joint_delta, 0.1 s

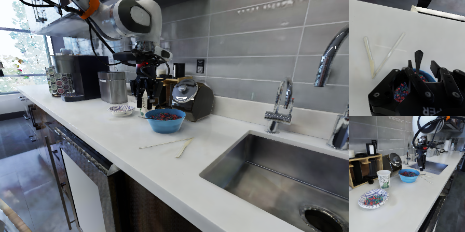R joints -9 -1 -2 -125 -4 115 -10, 470 -106 284, -19 -2 -98, 0 100 -2, 45. Camera 28 -503 437, 81 49 -31, 52 -85 0

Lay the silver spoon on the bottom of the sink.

R497508497511513505485499
